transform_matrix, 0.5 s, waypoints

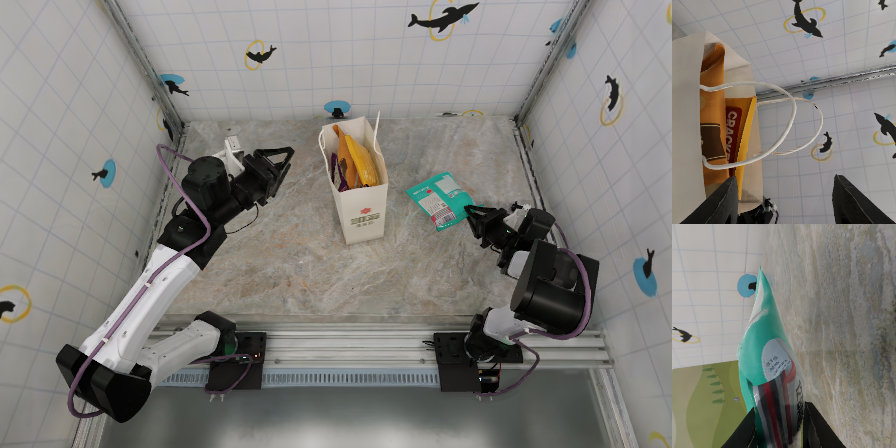R 331 -317 102, 82 48 -31, -25 -19 -95, 17. L 298 122 364, 77 -62 -16, -4 -29 96, 44. Camera -174 0 943, 49 3 -87, 1 -100 -3
right matrix: 0.513 -0.250 0.821 0.331 -0.857 -0.191 0.478 -0.317 0.037 -0.949 -0.312 0.102; gripper: 0.017
left matrix: 0.641 -0.037 0.767 0.298 0.727 -0.292 -0.621 0.122 0.248 0.956 -0.160 0.364; gripper: 0.044

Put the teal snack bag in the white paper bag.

right matrix: 0.507 -0.293 0.811 0.325 -0.862 -0.164 0.480 -0.317 -0.007 -0.942 -0.335 0.107; gripper: 0.014
left matrix: 0.641 -0.036 0.767 0.298 0.726 -0.293 -0.621 0.122 0.247 0.955 -0.162 0.364
